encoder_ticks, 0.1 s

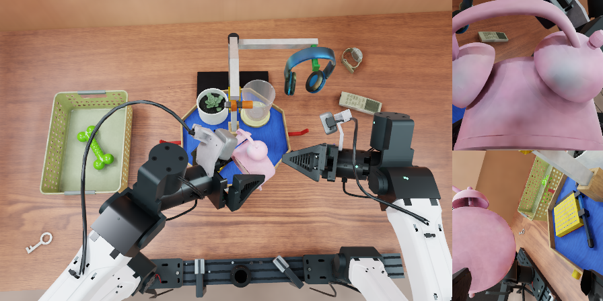R joints -1 60 49 -42 -70 15, 222 -98 270, 23 93 -28, 33 -35 -88, 81. L joints -39 53 51 -23 27 -19, 197 -3 301, 35 -86 -38, -72 -50 48, 84. Camera 33 31 895, 32 0 -95, -2 -100 -1
2041,2733,2601,1571,1253,2220,81,1605,2652,2625,1790,2357,1826,84

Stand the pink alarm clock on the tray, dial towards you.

2042,2753,2640,1465,1390,1967,80,1500,2673,2637,1770,2087,1787,43
